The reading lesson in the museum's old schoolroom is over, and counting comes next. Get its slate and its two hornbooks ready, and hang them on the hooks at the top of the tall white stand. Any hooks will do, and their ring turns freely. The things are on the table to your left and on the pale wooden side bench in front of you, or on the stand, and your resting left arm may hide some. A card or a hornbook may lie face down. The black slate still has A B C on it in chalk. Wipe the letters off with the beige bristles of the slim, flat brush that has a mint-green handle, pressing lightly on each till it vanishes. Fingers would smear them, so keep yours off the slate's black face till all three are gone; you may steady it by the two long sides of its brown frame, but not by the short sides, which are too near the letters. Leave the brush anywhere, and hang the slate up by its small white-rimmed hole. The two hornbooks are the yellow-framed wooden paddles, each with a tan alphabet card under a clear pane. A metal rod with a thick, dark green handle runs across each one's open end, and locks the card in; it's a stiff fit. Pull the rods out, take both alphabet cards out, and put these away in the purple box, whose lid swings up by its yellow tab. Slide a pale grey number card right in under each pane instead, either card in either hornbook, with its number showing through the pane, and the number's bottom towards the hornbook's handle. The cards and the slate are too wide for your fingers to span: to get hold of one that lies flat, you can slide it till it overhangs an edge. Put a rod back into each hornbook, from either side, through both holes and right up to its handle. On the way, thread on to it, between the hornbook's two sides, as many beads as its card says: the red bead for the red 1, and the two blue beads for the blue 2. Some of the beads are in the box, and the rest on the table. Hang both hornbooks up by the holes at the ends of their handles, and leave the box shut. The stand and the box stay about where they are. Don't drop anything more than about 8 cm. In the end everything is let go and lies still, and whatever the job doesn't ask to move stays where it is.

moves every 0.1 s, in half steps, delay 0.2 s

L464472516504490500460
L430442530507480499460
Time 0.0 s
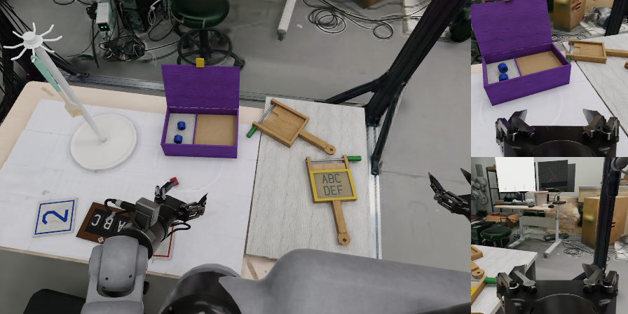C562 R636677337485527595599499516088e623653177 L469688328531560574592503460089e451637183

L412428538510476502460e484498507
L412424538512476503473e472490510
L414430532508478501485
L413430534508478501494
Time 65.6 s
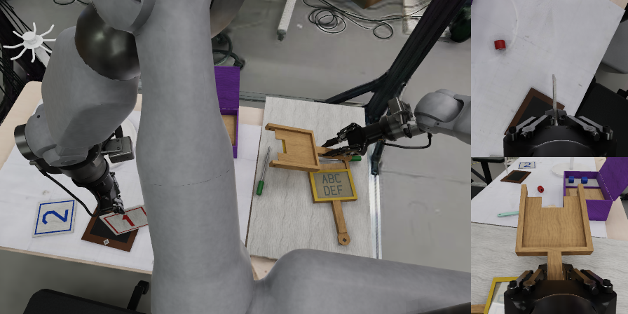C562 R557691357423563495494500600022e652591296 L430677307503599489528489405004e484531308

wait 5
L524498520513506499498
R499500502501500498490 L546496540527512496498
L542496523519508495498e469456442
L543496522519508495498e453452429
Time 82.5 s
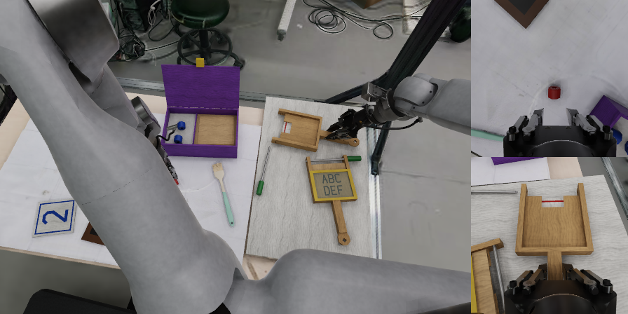C562 R568710383451587511523501597022e641595305 L456699342518598507455502589036e453541307

L484542491501512498500
L486546488498510499500
L492528493
L503524499
L506526502501502498500
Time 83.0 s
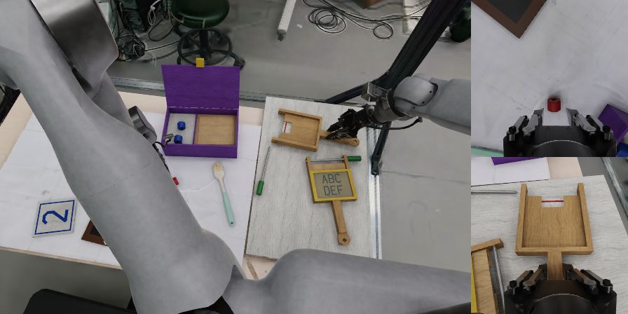C562 R568710383451587511523501597022e641595305 L452705341518598506460502592036e451546310

L506524500
L506514500
L506512500
L506514500
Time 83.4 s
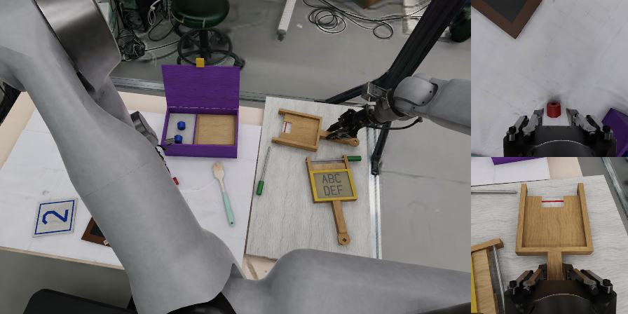C562 R568710383451587511523501597022e641595305 L452710341518598506461502592036e450550312

L506514500
L506514500
L506514500
L506512500
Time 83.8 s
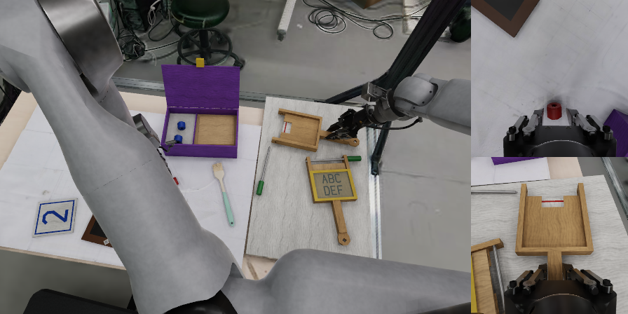C562 R568710383451587511523501597022e641595305 L453712341518598506461502592036e450551313

L506506500500500500465
L504502500500500500465
L503502497500500500477
L505502498498500499478
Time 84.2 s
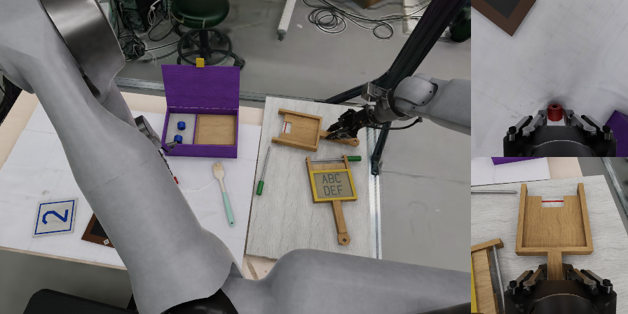C562 R568710383451587511523501597022e641595305 L453714342518598506461501592024e449553314

L505500498498500499478
L503502497
L503502497
L503500497
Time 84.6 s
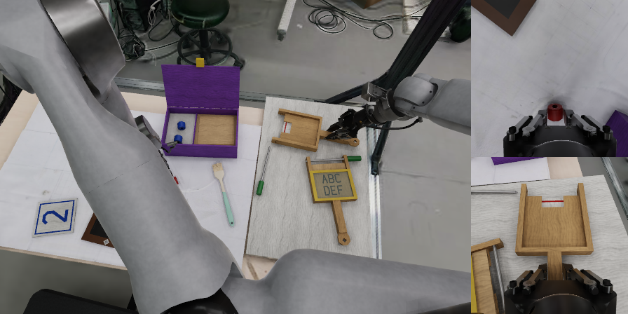C562 R568710383451587511523501597022e641595305 L453714341518598506461502592024e450552314

L503500497
L503502497
L503502497
L503500497
L503500497
L503502497
L503502497
L503500497
L503500497
L503502497
L503502497
L503500497
L503500497
L503502497
L503502497
L503500497
L503500497
L503502497
L503502497
L503500497
L503500497
L503502497
L520456499
L537408500
L564400513
L580418515
L588452516
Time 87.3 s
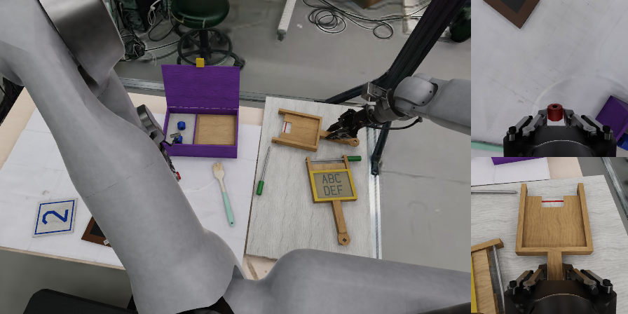C562 R568710383451587511523501597022e641595305 L458703342518598506461502592024e453544310

L582478520
L578492516e544494513
L555496509e536496512
L553498508
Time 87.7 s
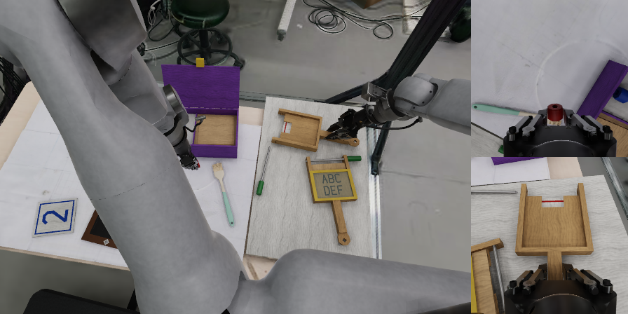C562 R568710383451587511523501597022e641595305 L473693346518598506460501592024e461536307

L563498515
L576496520501500498490
L552498515
L551500518498496499490
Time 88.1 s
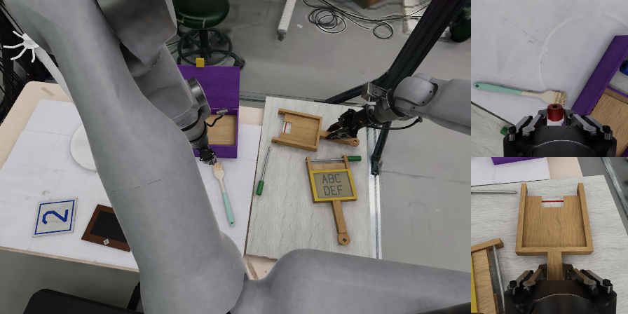C562 R568710383451587511523501597022e641595305 L485692349518598506460502592024e468536309

L560502528498492499490
L572500535500492500490
L549500522
L548502526501492498490e493516512
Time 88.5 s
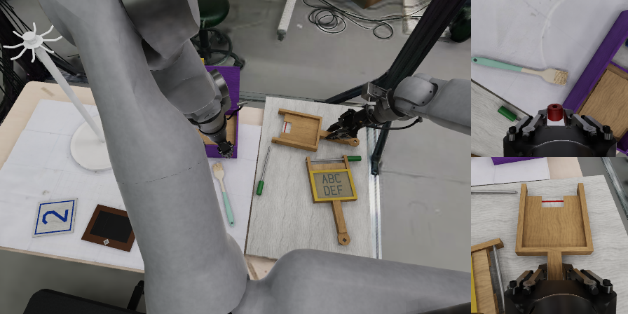C562 R568710383451587511523501597022e641595305 L496692355518598507455502590024e472537311

L552506536500484500490e491522518
L566504544499482497490
L550502531501488498490
L542506536501486498490
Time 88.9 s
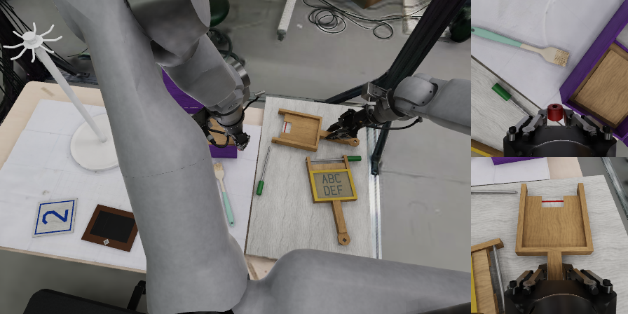C562 R568710383451587511523501597022e641595305 L505693361516598508447502585024e474540314

L546510542498478499490e503532525
L552510553500476500490e502536527
L555510552501474498490
L549512556501470498490
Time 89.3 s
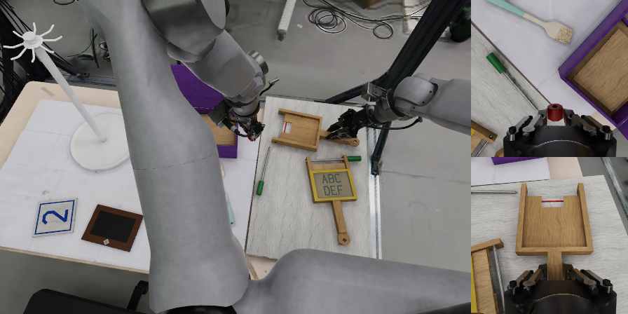C562 R568710383451587511523501597022e641595305 L514694370515598511435501576024e477544319

L540510544501478498490
L538510545500478500490e508536523
L542512551498470499490e511544526
L544510546500476496490
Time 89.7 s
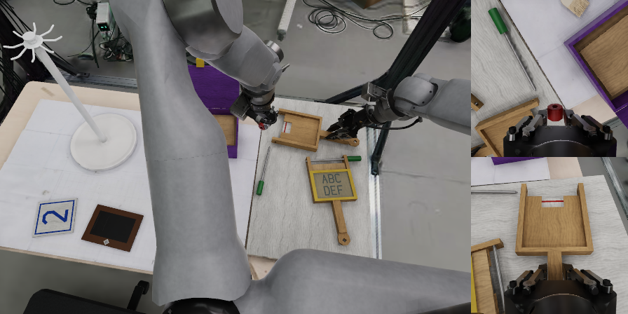C562 R568710383451587511523501597022e641595305 L522696381512598514422501562024e481550323

L540510546501478498490
L542514551500472500490
L540510544500478500490e515544521
L533526537501482498490e504554523
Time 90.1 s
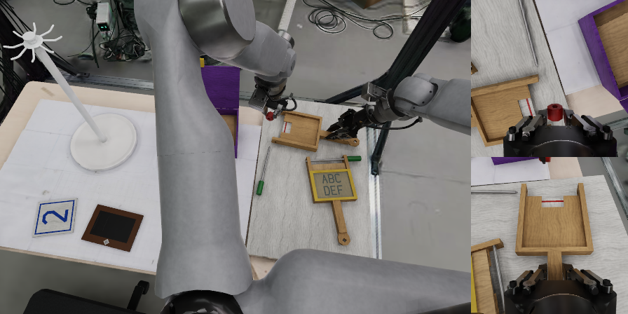C562 R568710383451587511523501597022e641595305 L529697392510598516411501545024e485558328

L530538532500482496490
L527540524498486499490
L525528519498490499490
L515526510e486542514
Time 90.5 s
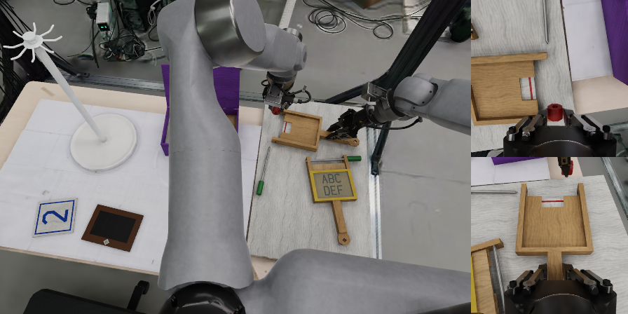C562 R568710383451587511523501597022e641595305 L534703400507598518405501532024e488567332

L506528500e472540510
L507526492
L509520495
L507516499
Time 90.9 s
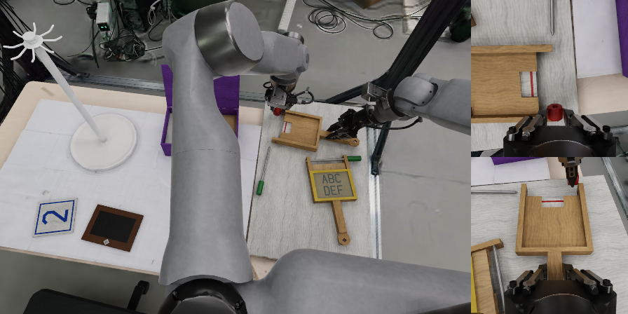C562 R568710383451587511523501597022e641595305 L535708402507598518404501529024e488574334

L507514499e485522505
L508514497e481524505
L509516495
L506514496
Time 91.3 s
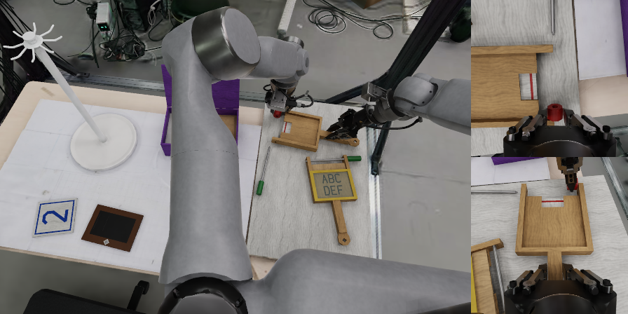C562 R568710383451587511523501597022e641595305 L535711402506598518404501529024e487578335

L505508498
L505502498
L506502496
L506502496
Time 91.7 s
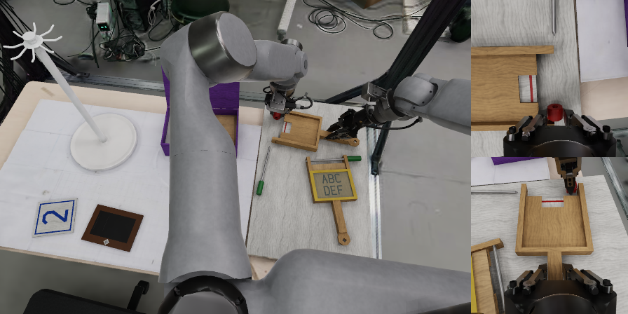C562 R568710383451587511523501597022e641595305 L535713402507598518404501529024e486580335

L506502496
L506502496
L506502496
L506502496
L503502497
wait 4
L500500500500500500514
L500500500500500500509
L500500500500500500506
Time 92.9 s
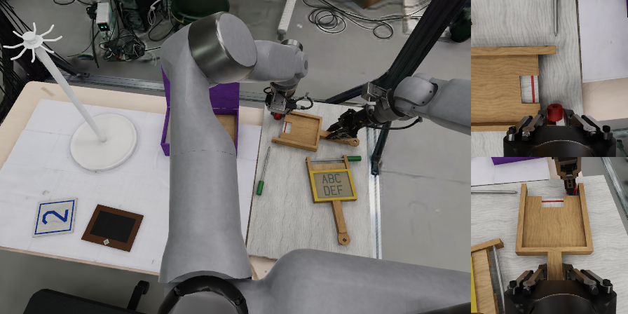C562 R568710383451587511523501597022e641595305 L536713401507598518404502529024e486580335

hold
hold
hold
L501470498
